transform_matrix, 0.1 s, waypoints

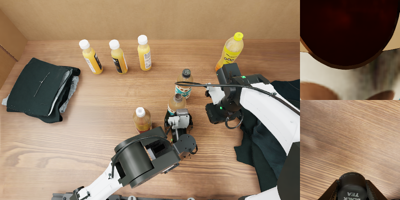R 302 -183 93, 2 10 -99, 29 -95 -9, 29. L 353 -44 69, 99 9 -4, 9 -100 0, 55. Camera 49 8 752, 44 7 -89, 4 -100 -6
right matrix: 0.957 0.290 0.022 0.302 0.286 -0.953 0.101 -0.183 0.051 -0.090 -0.995 0.093; gripper: 0.029
left matrix: 0.037 0.094 0.995 0.353 -0.001 -0.996 0.094 -0.044 0.999 -0.004 -0.036 0.069; gripper: 0.055

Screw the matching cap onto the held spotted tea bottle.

right matrix: 0.758 0.646 0.091 0.323 0.631 -0.761 0.151 -0.163 0.167 -0.057 -0.984 0.156; gripper: 0.018
left matrix: 0.044 0.097 0.994 0.352 -0.015 -0.995 0.098 -0.042 0.999 -0.020 -0.043 0.066; gripper: 0.043
